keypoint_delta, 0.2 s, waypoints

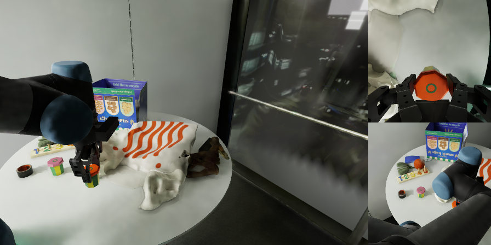R -249 391 465, 0 100 0, -3 0 -100, 49. Camera 518, 2 44 90, 100 -4 0

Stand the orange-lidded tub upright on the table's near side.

R467545458497500460502500539
